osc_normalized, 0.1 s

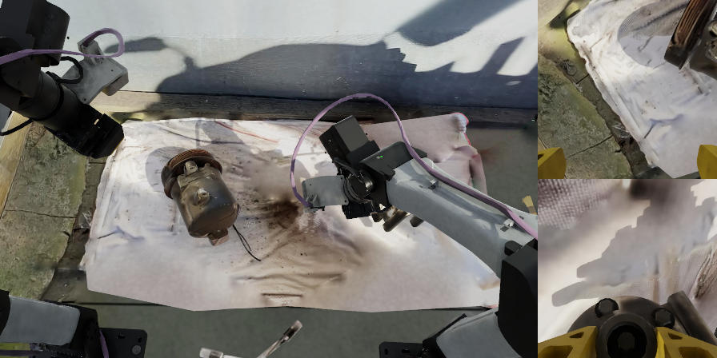R 294 -163 92, 38 -5 -92, 91 19 36, 30. L 286 274 288, 37 -4 -93, -52 -84 -17, 68. Camera -89 -17 822, 48 2 -88, 5 -100 0

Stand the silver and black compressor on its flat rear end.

[0.029, -0.034, 0.036, 0.084, 0.028, -0.039, 1.00, -0.004, -0.055, -0.029, 0.047, 0.016, -0.099, -0.45]
